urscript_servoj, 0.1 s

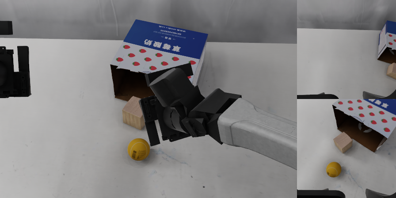R joints 46 86 66 -31 17 20, 284 -51 166, 64 23 -74, 33 -94 -1, 73. L joints 0 71 72 -41 -1 0, 338 294 259, 77 1 -64, 1 -100 -1, 74. Camera -232 0 905, 64 -1 -77, -1 -100 0
servoj([0.7979, 1.4946, 1.1581, -0.5450, 0.2952, 0.3571]) # right
rq_move(4) # right
servoj([-0.0079, 1.2441, 1.2576, -0.7107, -0.0149, -0.0045]) # left
rq_move(1) # left

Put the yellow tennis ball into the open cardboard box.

servoj([0.8587, 1.6003, 1.1275, -0.4635, 0.3201, 0.3934]) # right
rq_move(1) # right
